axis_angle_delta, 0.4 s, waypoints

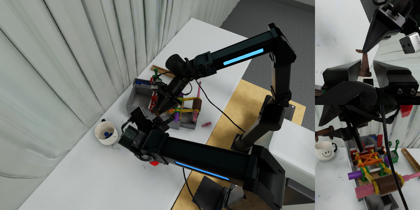R 391 137 252, 12 89 -44, 41 36 84, 25. L 371 164 247, 33 -78 -54, 45 63 -63, 9. Camera 192 420 874, 30 -42 -86, -83 -56 -1

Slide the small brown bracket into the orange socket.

right position: -0.3 -0.7 0.4; rotation: 0.63 -0.56 0.54 1.1; gripper: 2.3
left position: 0.6 -0.1 -1.0; rotation: -0.28 0.86 0.42 32.4; gripper: 0.0
